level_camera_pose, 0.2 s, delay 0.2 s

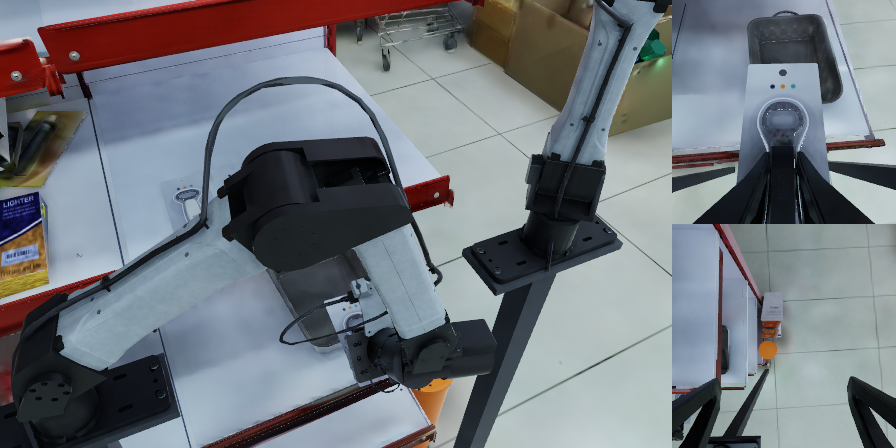R 332 267 860, -18 89 42, 92 0 40, 98. L 47 713 485, -24 71 66, 94 0 34, 22. Camera 915, 0 70 72, 100 0 0
R583567465482589542592500540098 L512678371476571566594500534022

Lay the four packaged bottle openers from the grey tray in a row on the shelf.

L512648365474569567594502534009
